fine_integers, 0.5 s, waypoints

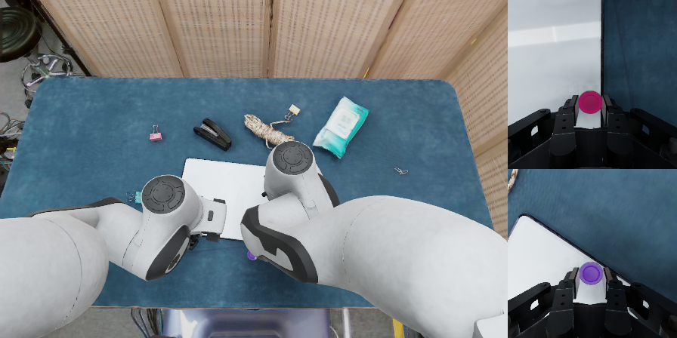R 477 -45 89, 2 1 -100, -83 -55 -2, 27. L 388 159 90, 2 0 -100, -100 2 -2, 28. Camera 252 -4 894, 37 4 -93, 11 -99 0
47676,-4462,8877,-27560,14759,-271,2746,38783,15855,9032,-21827,22335,-254,2775

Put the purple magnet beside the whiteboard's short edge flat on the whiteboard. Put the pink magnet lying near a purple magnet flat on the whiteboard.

48151,-1949,8386,-28382,13514,-30,5,41121,16940,8313,-21846,22624,8,6
